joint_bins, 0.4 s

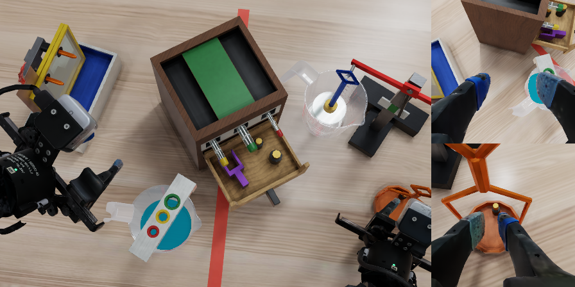R joints -9 14 -4 70 26 -17 2, 304 -267 41, 81 -30 -51, -35 -94 0, 12. L joints -10 -73 31 119 -63 -3 36, 285 144 215, 54 -45 -71, -64 -77 0, 46. Camera 132 -12 818, 28 4 -96, 13 -99 0

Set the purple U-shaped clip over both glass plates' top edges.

92 136 119 175 120 128 112 31 128 128 128 128 128 128 128 126
